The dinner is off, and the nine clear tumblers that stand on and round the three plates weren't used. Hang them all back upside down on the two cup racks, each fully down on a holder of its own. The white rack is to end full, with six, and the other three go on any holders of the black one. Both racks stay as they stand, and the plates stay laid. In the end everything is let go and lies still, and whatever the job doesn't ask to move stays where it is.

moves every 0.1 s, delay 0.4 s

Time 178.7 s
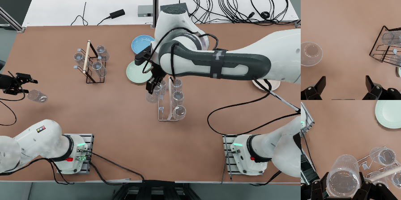C571 R502661316486596475554529579068e612569273 L324686332529594518579466551089e377561249

R509503484509498498490 L482526486492496511500
R508502487507498499490 L485525489493498509500
R508501491506499499490 L487523490493498508500
R507502492506499499490 L487522490493498508500
R505502491506499499490 L489521491494499507500
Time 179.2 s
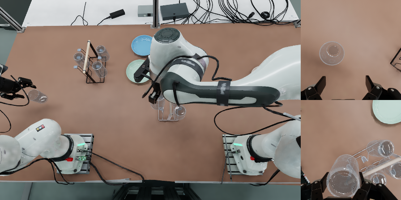C571 R506665308495599488552513584068e614567268 L316692328513599511577483561089e377561251

R504501491505499500490 L489519491495500506500
R503499492504499500490 L490517491495500506500
R503498493504499501490 L491516492495500506500
R503498494504500501490 L492516492495500505500
R503498494504500501490 L493516493496501505500
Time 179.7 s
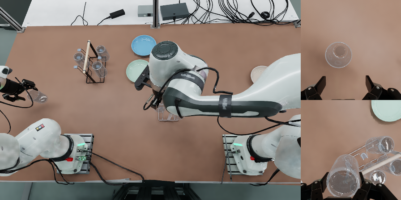C571 R508668305500600494551505586068e615566265 L314698327506600506575492566089e375561255

R503497495503500501490 L494514493497501504500
R502496496 L494511494497502504500
R502494498 L495509494498502503500
R501493499 L495507494498502503500
R501493499 L495506494498502503500
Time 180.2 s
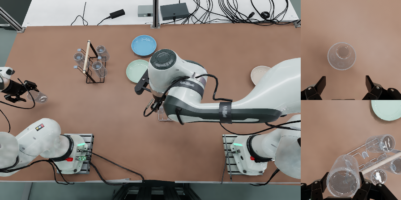C571 R509670303501600498550501586068e615566265 L312702326503600502573496568089e373561258

R501493499 L495506494498502503500
R501494499 L497506495498502502500
R502496499 L499505497
R501498500 L499503498
hold
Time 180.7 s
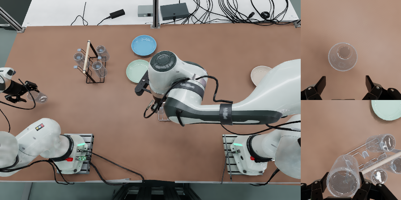C571 R509670302501600498550501586068e616566264 L311703325502600501574498568089e372561259

R500502501
R499502501
R499502501
R498501500
R498501500
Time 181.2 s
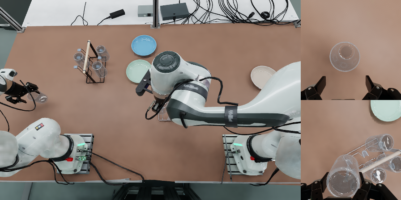C571 R510668302500600500550500586068e618565263 L311705324500600499575500567089e371561260

R498501500
R498501500
R498501500
R498501500
R498501500
R498501500
R498501500
R498501500
R498500500
hold
R498499500
R498499500
R498498500
R498502500 L499504499
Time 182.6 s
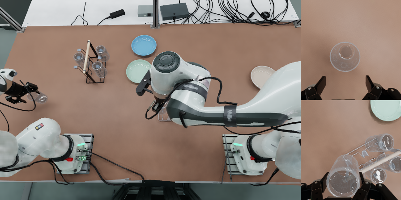C571 R510669302500600500550500586068e617565263 L311705324500600500575500567089e371561260

R498505500500500501490 L498508499
R499512499 L495515501
R500518499 L493522504
R502525498 L489530509
R505530497 L486536513
R507536496 L483535517
R508540496 L481533520
R508541496 L482526518
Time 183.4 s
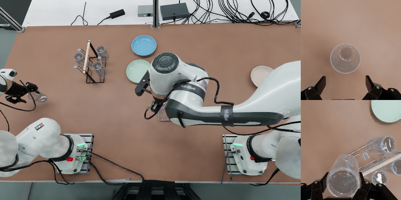C571 R508671302499600499550501586068e616565264 L310706325499600500575500567089e369561261

R509541496 L484521516
R509538496 L488514510
R509535496 L492510506
R508529497 L495508502
R508525497 L497507501
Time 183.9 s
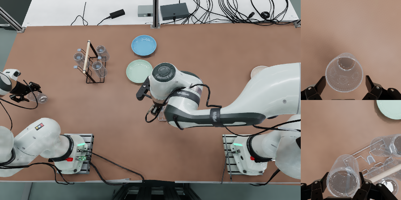C571 R508684301499600499550502587068e612567266 L305714330500600500575500566089e360564269

R508516498 L498507500
R508508498 L498507500
R507503498 L498506500500500500494
R507500498 L499505501500500500494
R507500498 L500503501500500500489
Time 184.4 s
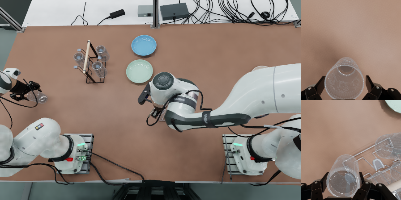C571 R509696301499600499550502587068e608569269 L303716332500600500575500567089e357565272

R507500498 L500501501500500500494
R507500498501501500514 L500499501500500500482
R507499498501500500507 L501498501500500500485
R506497499501500500507 L501498501500500500460
R505496500 L501498501500500500460
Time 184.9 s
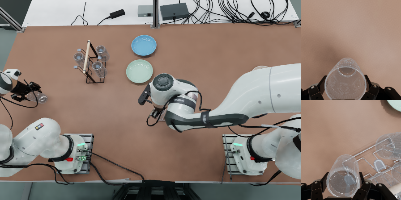C571 R509698301499600499550501587068e607570270 L303718332500600500574500567079e356566273

R504492501 L502492501500500500460
R503489501 L502486501
R502478502499501500500 L506471502
R502467502497502500500 L511455502501500499490
R501458505493504502500 L525440506503501498490
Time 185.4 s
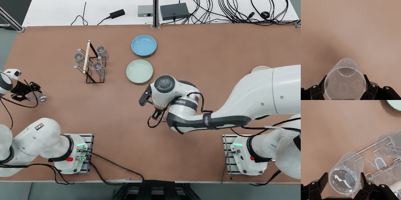C571 R510697300499600500550501586075e608569269 L303718332500600500575500567079e356566273

R497451506489507504500 L537429509505501496490
R493457509487507506513 L547434511507501494490
R491465511486506507513 L553443511507502493490
R489474511486505507512 L554455510508503493490
R489485508488503505500 L544470504506504494490
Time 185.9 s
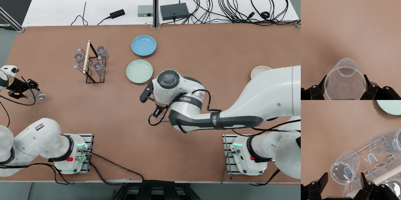C571 R511687301497600500553502585075e613567266 L304710334501600499575500566079e361564270

R488487509488503505500 L543476505507504493490
R486487511487504507500 L545477506507504492490
R484485514486505508500 L550474509508505491490
R486487513488503507500 L543476507507505493490
R485488515488503507500 L545475508508505493490
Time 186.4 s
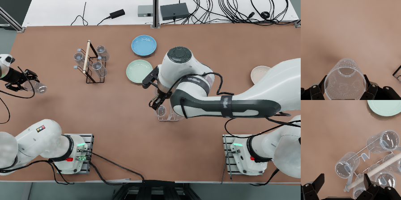C571 R510675306488599491561515578088e618565265 L317693340506600504575493565079e373561258

R482488516487503508500 L547474509509505492490
R480488518486504509500 L552473510510505491490
R481491516488502508500 L544477507509505492490
R480493518489503509500 L545476507509505492490
R478494519488503510500 L547476508509506491490
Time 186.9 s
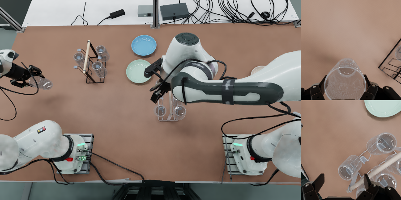C571 R508670311478596482567528569088e619565266 L331687345514599509576484562079e378561253

R476493521488504511500 L552474510510506489490
R478495519490502509500 L544477508509506491490
R478495521490503510500 L545476508509506491490
R477495522489503511500 L546475509510506490490
R476493524488504513500 L551473511511507488490
